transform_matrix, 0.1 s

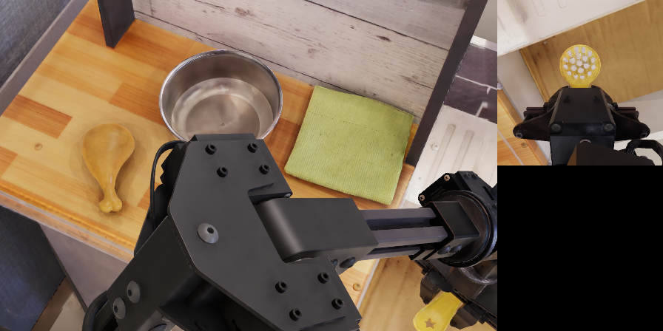R 283 -232 -14, 0 0 -100, -34 -94 0, 23. Camera 21 -158 607, 44 21 -88, 43 -90 0
matrix: 0.942 -0.336 -0.003 0.283 -0.336 -0.942 -0.004 -0.232 -0.001 0.005 -1.000 -0.014; gripper: 0.023

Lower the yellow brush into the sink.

matrix: 0.943 -0.334 0.008 0.282 -0.334 -0.943 -0.009 -0.234 0.011 0.006 -1.000 -0.037; gripper: 0.000
